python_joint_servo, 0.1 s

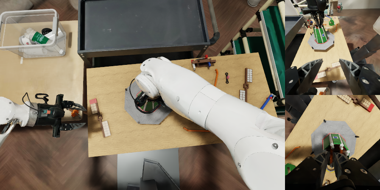R joints 28 -88 -53 -75 50 2 56, 471 -24 178, 1 0 -100, 75 67 1, 6. L joints -31 -19 51 -88 -56 -9 -69, 388 252 224, -2 -70 -71, -100 2 0, 45. Camera 308 22 861, 24 -1 -97, -4 -100 0
right.servo_j([0.492, -1.536, -0.918, -1.310, 0.866, 0.027, 0.975])
right.gripper.move(0.006)
left.servo_j([-0.542, -0.330, 0.893, -1.527, -0.984, -0.149, -1.204])
left.gripper.move(0.045)

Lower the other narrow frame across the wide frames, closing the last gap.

right.servo_j([0.491, -1.535, -0.920, -1.311, 0.865, 0.025, 0.973])
right.gripper.move(0.022)
